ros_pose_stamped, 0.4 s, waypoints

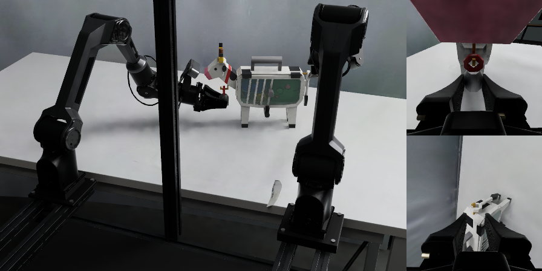R 449 -239 189, 63 36 -69, -68 -18 -71, 31. L 419 9 74, 24 -95 -22, -97 -25 2, 28. Camera -943 -322 740, 84 24 -49, 27 -96 0
right_pose: {position: {x: 0.4488, y: -0.2390, z: 0.1887}, orientation: {x: -0.750, y: 0.532, z: -0.166, w: 0.356}}
right_gripper: {position: 0.0308}
left_pose: {position: {x: 0.4188, y: 0.0088, z: 0.0736}, orientation: {x: 0.622, y: -0.472, z: 0.489, w: 0.389}}
left_gripper: {position: 0.0278}

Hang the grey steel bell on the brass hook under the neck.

right_pose: {position: {x: 0.4491, y: -0.2390, z: 0.1889}, orientation: {x: -0.750, y: 0.532, z: -0.166, w: 0.356}}
right_gripper: {position: 0.0300}
left_pose: {position: {x: 0.4193, y: 0.0078, z: 0.0736}, orientation: {x: 0.616, y: -0.479, z: 0.492, w: 0.386}}
left_gripper: {position: 0.0428}
